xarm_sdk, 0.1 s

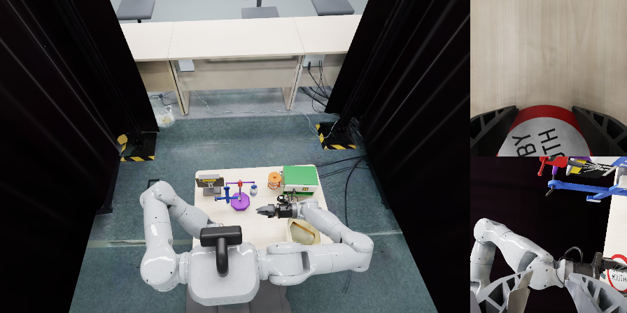R 285 -162 260, 7 100 -6, 6 -7 -100, 40. L 199 30 14, 0 -18 -98, -100 0 0, 59. Camera -155 -43 1414, 56 -1 -83, -5 -100 -2
right.set_servo_cartesian([284.7, -162.3, 260.1, -93.5, -3.9, -3.8])
right.set_gripper_position(432)
left.set_servo_cartesian([198.6, 30.0, 13.7, 179.8, -10.1, -89.8])
left.set_gripper_position(634)

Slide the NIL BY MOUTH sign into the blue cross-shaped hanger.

right.set_servo_cartesian([284.6, -162.3, 260.1, -93.5, -3.9, -3.9])
right.set_gripper_position(443)
left.set_servo_cartesian([199.4, 49.0, 13.7, 179.8, -10.0, -89.9])
left.set_gripper_position(643)
